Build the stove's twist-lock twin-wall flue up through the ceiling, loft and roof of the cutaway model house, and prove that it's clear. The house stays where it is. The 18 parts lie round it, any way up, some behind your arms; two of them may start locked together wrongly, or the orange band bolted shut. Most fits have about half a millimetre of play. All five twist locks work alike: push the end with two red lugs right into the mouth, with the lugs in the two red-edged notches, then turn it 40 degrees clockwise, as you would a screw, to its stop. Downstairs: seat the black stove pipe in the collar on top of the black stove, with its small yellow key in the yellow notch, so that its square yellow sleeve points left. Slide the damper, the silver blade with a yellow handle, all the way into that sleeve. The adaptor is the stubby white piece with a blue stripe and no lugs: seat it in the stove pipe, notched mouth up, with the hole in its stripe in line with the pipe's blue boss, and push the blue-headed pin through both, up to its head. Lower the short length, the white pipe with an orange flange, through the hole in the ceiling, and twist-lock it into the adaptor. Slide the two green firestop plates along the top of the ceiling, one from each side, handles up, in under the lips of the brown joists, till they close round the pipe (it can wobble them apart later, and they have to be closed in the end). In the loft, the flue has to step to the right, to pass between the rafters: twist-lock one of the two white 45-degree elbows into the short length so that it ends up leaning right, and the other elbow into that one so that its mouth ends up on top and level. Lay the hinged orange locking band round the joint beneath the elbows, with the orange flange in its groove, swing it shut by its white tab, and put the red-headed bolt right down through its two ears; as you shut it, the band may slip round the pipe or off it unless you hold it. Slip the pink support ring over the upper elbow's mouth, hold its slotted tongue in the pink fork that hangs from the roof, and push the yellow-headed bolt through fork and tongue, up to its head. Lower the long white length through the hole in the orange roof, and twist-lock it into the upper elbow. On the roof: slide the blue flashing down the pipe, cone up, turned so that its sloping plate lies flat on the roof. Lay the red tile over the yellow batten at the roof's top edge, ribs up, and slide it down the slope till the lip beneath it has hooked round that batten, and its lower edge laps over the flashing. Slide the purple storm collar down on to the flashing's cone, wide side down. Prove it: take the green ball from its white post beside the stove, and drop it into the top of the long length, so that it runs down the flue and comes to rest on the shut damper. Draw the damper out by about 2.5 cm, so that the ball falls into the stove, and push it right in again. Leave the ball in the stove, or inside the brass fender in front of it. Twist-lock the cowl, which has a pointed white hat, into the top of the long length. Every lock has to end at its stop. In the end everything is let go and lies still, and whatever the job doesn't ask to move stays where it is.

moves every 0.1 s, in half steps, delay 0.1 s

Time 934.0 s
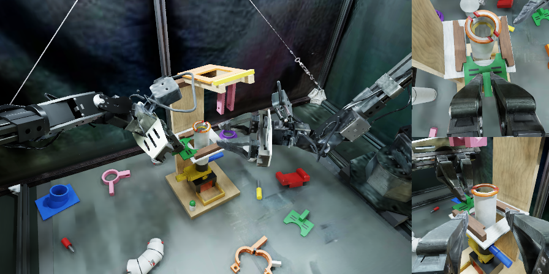C542 R507607370401500512512500599046 L488612367563570533548498412008

L510498507
L511498509
L515500507
L515498507500500500493
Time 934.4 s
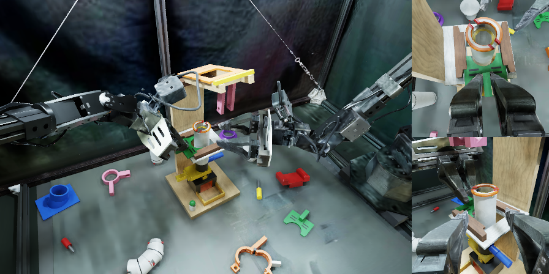C542 R507607370401500512512500599046 L490612368563570533548498412008

L509498504
hold
hold
hold
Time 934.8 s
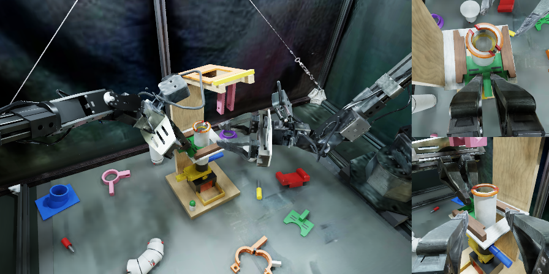C542 R507607370401500512512500599046 L491611369563570533548498412008

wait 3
L500500500500500500514
L500500500500502500512
L500500500500500500509
hold
hold
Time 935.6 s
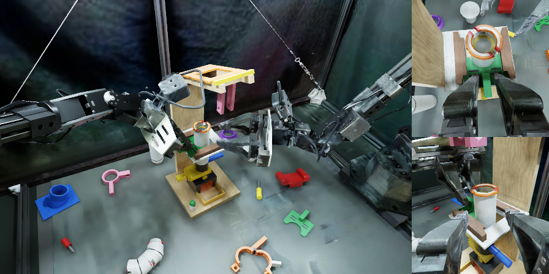C542 R507607370401500512512500599046 L491611369563570533548498412019

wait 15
R513504501489504495475 L496496498
R527506504478504490475 L493492497
R534506502472504489485 L490488493
R536508503472504489500 L485482493
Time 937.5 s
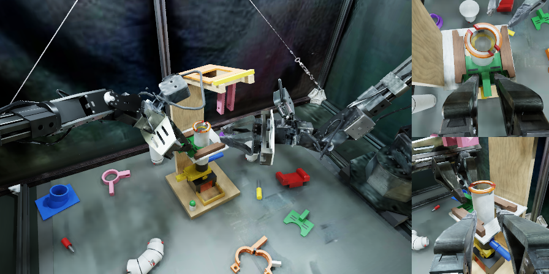C542 R510607371401505514515509599022 L491612368563571532548498412019

R532512502474504490500 L484476492
R530516501474504490500 L478472494
R526522501475502488500 L478470494
R523526502475504486500 L478474494
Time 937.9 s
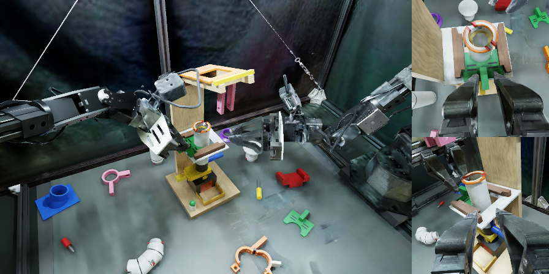C542 R515609371402513515518524595022 L489609367563571532547498412019

R518526504475504488500 L481476493
R517528506475506488500 L480476495
R520532509474508486500 L481474493
R523534508470508484500 L477474494
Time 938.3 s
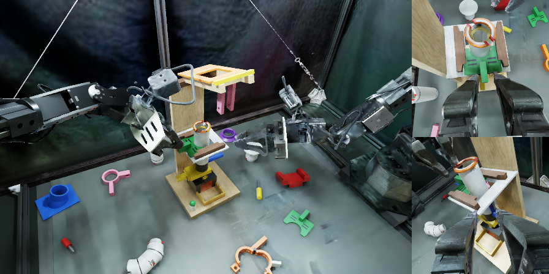C542 R518614371404522515522537590022 L486606365563571532547498412019

R524538509467510485500 L483480494
R524538511467512485500 L488488497
R528544511463514481500 L493490501
R531546510457516478500 L495492502
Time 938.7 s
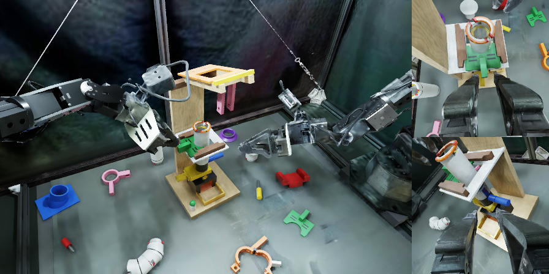C542 R522619371407534514531553579022 L485605365563571532547498412019

R536552508452520476500 L495492502
R541556506448522474500 L495492502
R546556501446524473500 L495492502
R547556499449526472500 L497496501
